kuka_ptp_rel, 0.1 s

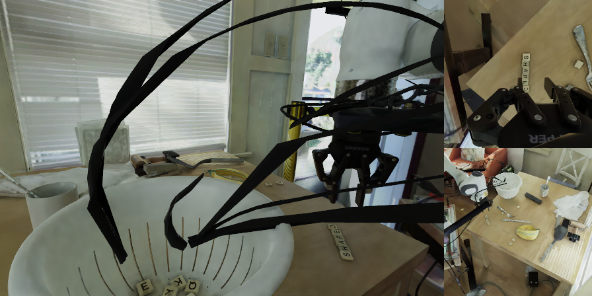R joints 22 -10 -21 -165 -9 155 99, 352 21 105, -1 1 -100, 100 1 -1, 44. Camera 498 451 291, 23 -95 -23, -97 -24 2

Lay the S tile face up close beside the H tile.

PTP_REL {A1 -0.69, A2 -1.05, A3 -0.15, A4 0.17, A5 -0.33, A6 -1.18, A7 -0.60}
